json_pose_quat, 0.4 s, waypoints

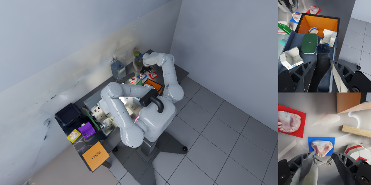R 501 -462 84, 17 2 -99, -2 100 2, 45. L 218 -241 173, 18 -45 -88, -94 -35 -1, 33. Camera -181 348 1260, 38 -41 -83, -72 -69 1
{"right": {"position": [0.501, -0.462, 0.084], "rotation": [0.086, -0.011, 0.996, 0.011], "gripper": 0.045}, "left": {"position": [0.218, -0.241, 0.173], "rotation": [0.136, 0.796, -0.552, 0.207], "gripper": 0.033}}

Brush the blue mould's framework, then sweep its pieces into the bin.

{"right": {"position": [0.508, -0.468, 0.074], "rotation": [0.086, -0.007, 0.996, -0.002], "gripper": 0.034}, "left": {"position": [0.222, -0.276, 0.183], "rotation": [0.146, 0.796, -0.546, 0.218], "gripper": 0.023}}
